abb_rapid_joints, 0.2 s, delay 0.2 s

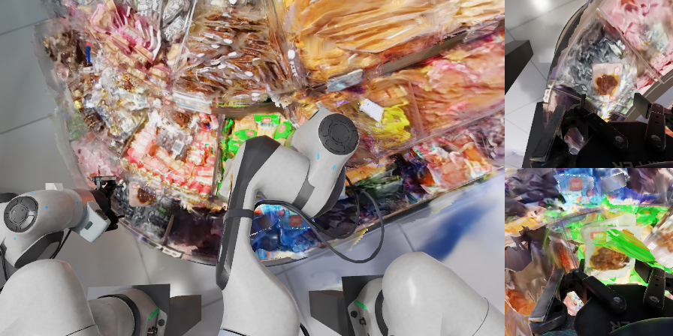R joints -47 -79 92 -156 100 109 -29, 359 -85 965, 19 15 -97, -8 99 14, 81. L joints -67 -63 133 -156 120 152 48, 302 366 814, 25 -23 -94, 97 0 26, 78. Camera 78 9 1852, 28 -1 -96, -4 -100 0
T_ROB_R: MoveAbsJ [-46.6,-78.5,92.2,-155.7,100.3,108.9,-28.9], vmax, fine, tool0;
T_ROB_R: g_MoveTo 81.2;
T_ROB_L: MoveAbsJ [-67.1,-63.0,133.0,-155.9,119.6,151.7,48.0], vmax, fine, tool0;
T_ROB_L: g_MoveTo 78.5;

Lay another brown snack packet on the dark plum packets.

T_ROB_R: MoveAbsJ [-46.3,-78.5,90.6,-155.8,98.8,108.4,-28.5], vmax, fine, tool0;
T_ROB_R: g_MoveTo 64.9;
T_ROB_L: g_MoveTo 78.2;
